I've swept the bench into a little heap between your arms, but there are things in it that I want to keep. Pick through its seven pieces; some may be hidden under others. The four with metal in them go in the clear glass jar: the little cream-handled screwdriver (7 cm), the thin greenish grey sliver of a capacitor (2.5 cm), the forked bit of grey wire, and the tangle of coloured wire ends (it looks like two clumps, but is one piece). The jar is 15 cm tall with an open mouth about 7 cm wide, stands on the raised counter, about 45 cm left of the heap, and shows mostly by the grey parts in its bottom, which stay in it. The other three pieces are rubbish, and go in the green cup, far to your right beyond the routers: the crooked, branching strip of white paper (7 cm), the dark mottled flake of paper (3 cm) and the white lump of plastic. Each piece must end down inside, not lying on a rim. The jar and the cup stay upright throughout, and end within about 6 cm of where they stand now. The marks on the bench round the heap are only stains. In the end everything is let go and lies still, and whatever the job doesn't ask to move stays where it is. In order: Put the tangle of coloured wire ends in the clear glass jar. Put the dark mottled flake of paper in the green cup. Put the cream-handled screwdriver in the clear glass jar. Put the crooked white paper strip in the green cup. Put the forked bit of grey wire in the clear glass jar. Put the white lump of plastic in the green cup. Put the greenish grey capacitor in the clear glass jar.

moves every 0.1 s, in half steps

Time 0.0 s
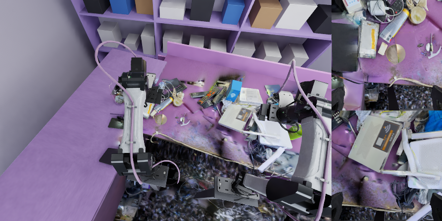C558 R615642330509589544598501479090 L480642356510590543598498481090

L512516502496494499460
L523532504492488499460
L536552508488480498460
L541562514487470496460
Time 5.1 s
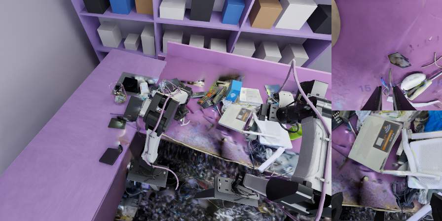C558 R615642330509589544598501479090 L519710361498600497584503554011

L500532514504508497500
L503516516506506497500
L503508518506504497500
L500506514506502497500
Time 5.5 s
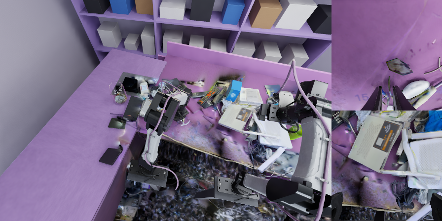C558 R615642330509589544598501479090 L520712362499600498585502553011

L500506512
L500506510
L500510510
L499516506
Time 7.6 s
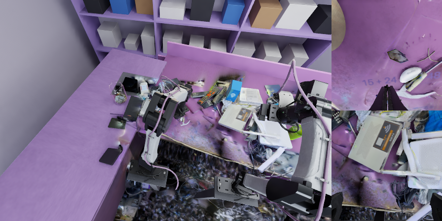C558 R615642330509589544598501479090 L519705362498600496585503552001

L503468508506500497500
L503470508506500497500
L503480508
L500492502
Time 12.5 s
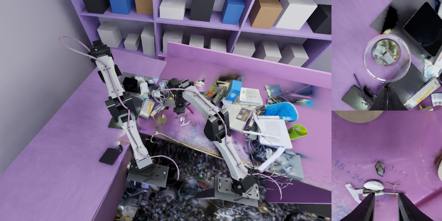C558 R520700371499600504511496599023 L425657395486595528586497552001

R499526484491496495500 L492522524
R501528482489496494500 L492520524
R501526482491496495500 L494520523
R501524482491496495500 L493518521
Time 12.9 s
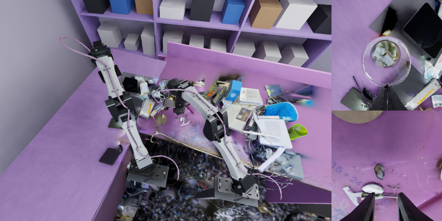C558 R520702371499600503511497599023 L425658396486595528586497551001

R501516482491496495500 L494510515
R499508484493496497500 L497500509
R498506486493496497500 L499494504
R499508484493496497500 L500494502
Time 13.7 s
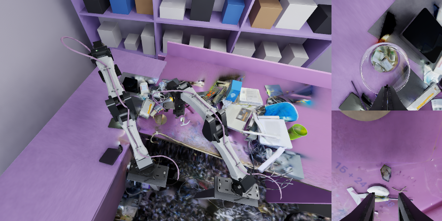C558 R520704369501600500509500600023 L424659399486594530586496551001

L502504498
R500496498 L502504498
R498496500 L502504498
R498496502 L502502498
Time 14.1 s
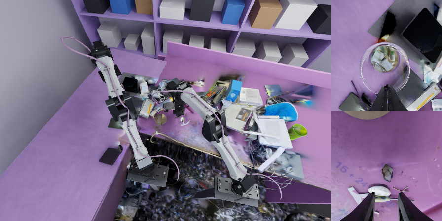C558 R520704368502600499509501600023 L424659399486594530586496551001

R498496502 L502502498
R498496502 L502502498
R498496502 L502502498
R498496502
L502502498
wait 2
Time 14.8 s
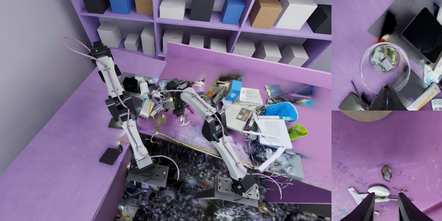C558 R520704369501600499509501600023 L424659399486594530586496551001

hold
R500514500 L495512507
R500528500 L488522516498500498500
R500544500 L480532526496500499500
R498546502 L475540532
R493532509507500505500 L479536522493500497500
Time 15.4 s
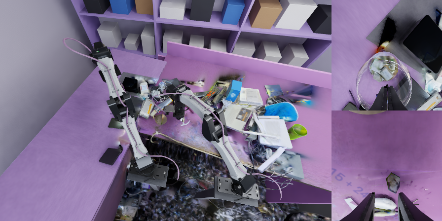C558 R521712367504600495509504599023 L421664404486595530586496551001

R490518512509500507500 L487528504496498499500
R488500514509500507500 L490508500
R488498514509500507500 L492498499
R490498512507500505500 L492496501
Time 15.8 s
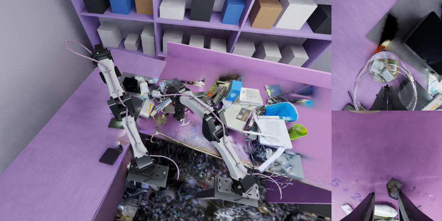C558 R521713367503600496509504600023 L421667404487595528586497551001

R490498512507500505500 L492496501
R490498512507500505500 L492498501
R490498512507500505500 L494502499
R492498511507500505500 L496504501
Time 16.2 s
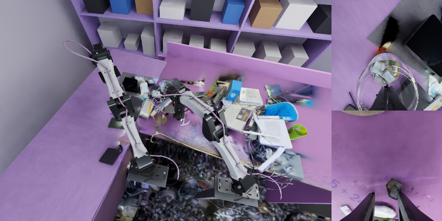C558 R521713367503600497509503600023 L420666404487595529585497552001

R493498509507500503500
R495498505
R496498503
hold
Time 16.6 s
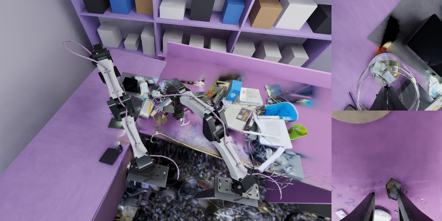C558 R520713369501600500509500600023 L420667404487595528585497552001

R502496498
R505498495
R505496493
R505496495
R505498495
R505498495
R505498495
R502496500 L500508502498502500500
L502510500502502502500
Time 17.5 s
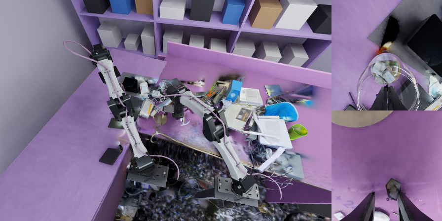C558 R520713369500600500509500600023 L420667404487595528586497552001

R499498504 L502522502504502501500
R494500511 L504534501507500503500
R490504516 L503528504513500506500
R495520509 L488484538533500515500
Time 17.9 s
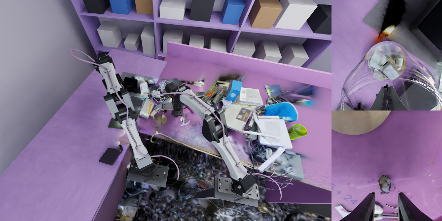C558 R517709372498600504509497600023 L422679400490597522586497552001

R504532497491500495500 L488478538533500515500
R509534490491500493500 L496490525524500510500
R507528495493500495500 L499496518520500509500
R504532497495500497500 L502488514515500508500
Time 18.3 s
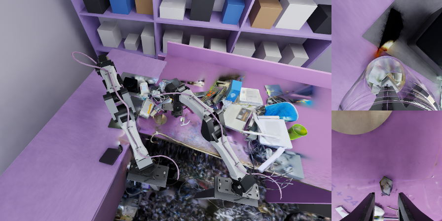C558 R518710371500600502509499600023 L420681403486594530586496551001

R502538500 L503484508511500506500
R502536500 L505480503509500503514
R502532500 L506478497504500501510
R502530500498500498476 L509478492504500501507
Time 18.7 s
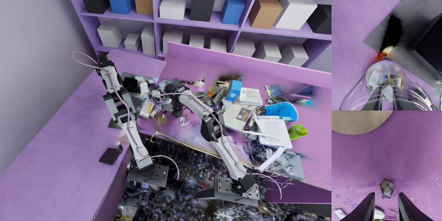C558 R518711371500600501509499600015 L419680405484593533586497551011

R502528502498500498476 L510488496
R500524502498500498492 L504474499
R500522502 L500460502
R500498502 L500438502
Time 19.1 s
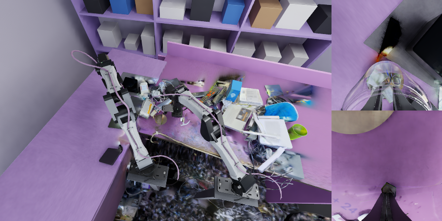C558 R518713370501600500509500600000 L419676405483592535586496551011

R499470504 L498430502
R501448504 L501446494
R506430497 L502462489491500495500
R514440484498500498500 L505482483491500493500
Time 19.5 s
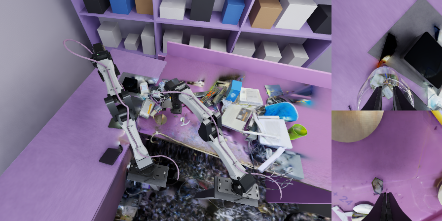C558 R516705374497600505509495599000 L418663408481590540586496551011

R520466474491500495500 L507500481489500494500
R520490474489500494500 L509514478489500494500
R514492484493500495500 L504512487493500495500
R509492490 L501510494
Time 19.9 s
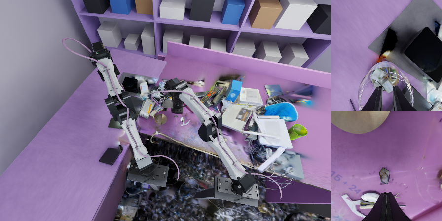C558 R517703371499600502509498600000 L419663406482591537586496551011

R507492493 L499508496
R507492493 L499508496
R505492495 L497508496
R504492497 L498506498
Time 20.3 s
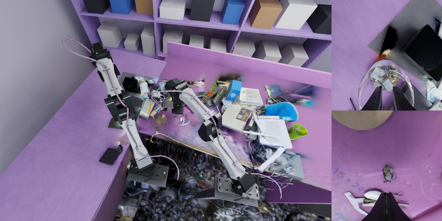C558 R518704370500600500509500600000 L419663405483592536586496551011

R502492502 L498504500
R500492502 L500504500
R500492502
R499492504
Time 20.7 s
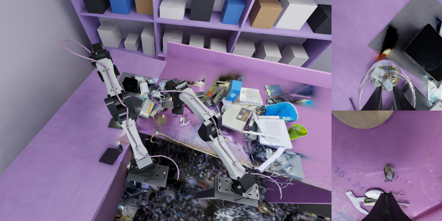C558 R518704370501600500509500600000 L419664405484592535586496551011

R499492504
R499492504
R498494502
R500496502
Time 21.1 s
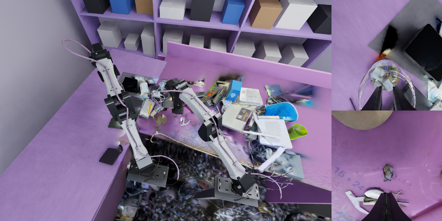C558 R518703370500600501509499600000 L419664405484592535586496551011

hold
hold
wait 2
R500516502502500502524
R500532502502500502524
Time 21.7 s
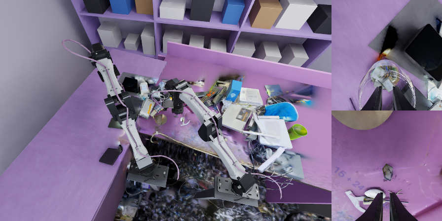C558 R518703370500600501509499600006 L419664405484592535586496551011

R500544502502500502516
R493534509507500505500
R477510534516500512500
R480502530514500510500
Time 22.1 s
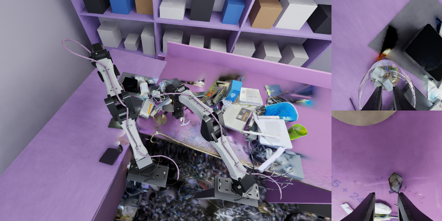C558 R519711369502600498509502600023 L419664405484592535586496551011

R488506516507500505500
R494512511
R495516507
R497516505
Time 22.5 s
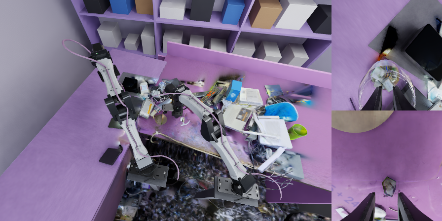C558 R518711370501600500509500600023 L419664405484592535586496551011

R496516503
R500514500
R500512500
R500512500
R500512500
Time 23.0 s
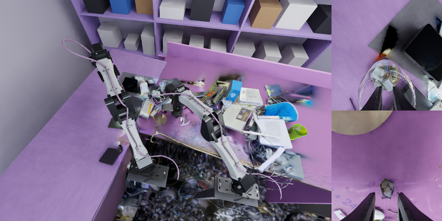C558 R518711371500600501509499600023 L419664405484592535586496551011

R500518498
R500522498498500498500
R500518500
R498512502
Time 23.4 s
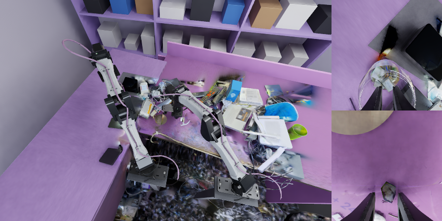C558 R518713370500600500509500600023 L419664405484592535586496551011

R500512502
R500512502
R500512500
R500512500
R500512498
R500510500
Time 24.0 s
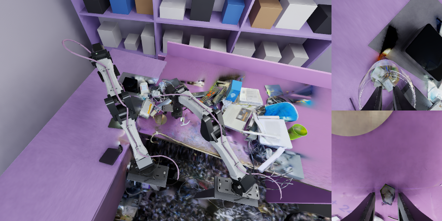C558 R518714371500600500509500600023 L419664405484592535586496551011

R500506500
hold
R500504500
hold
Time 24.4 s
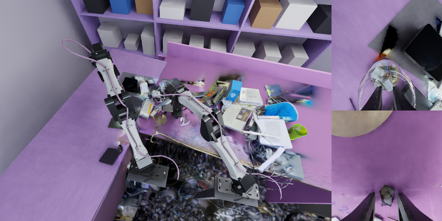C558 R518714371500600500509500600023 L419664405484592535586496551011

hold
R502504498
R502504498
R502504498
R502504498
R502504498
R502504498498500498477
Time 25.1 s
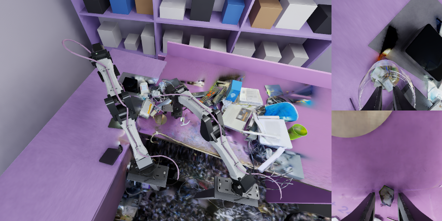C558 R518714371500600500509500600018 L419664405484592535586496551011

R502506498498500498477
R500504500500500500487
R500504500500500500487
R500484500502500500487
R502464500502500502490
R500440500507500503490
R500418502509500507490
R500408500509500507490
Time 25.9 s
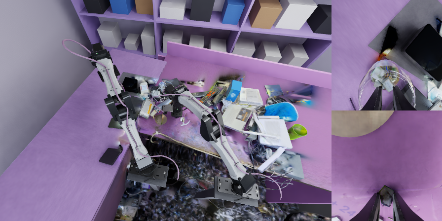C558 R518714370501600500509500600013 L419664405484592535586496551011

R500398502511500508490
R498400502511500508490
R497408505511500508490
R496420503510500509490
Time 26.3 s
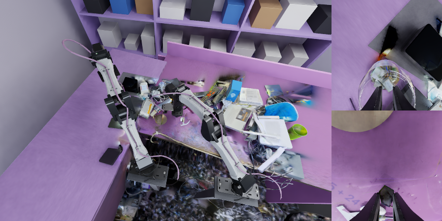C558 R518710370500600501509499600013 L419664405484592535586496551011

R496428503509500507490
R495428505511500508490
R495428505511500508490
R497432505509500507490
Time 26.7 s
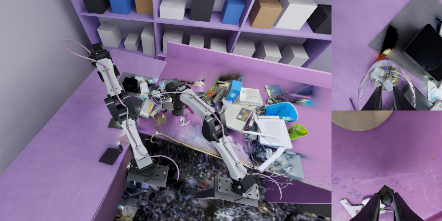C558 R518705370499600503509497600013 L419664405484592535586496551011

R497452505507500505490
R498480500
hold
R500504498
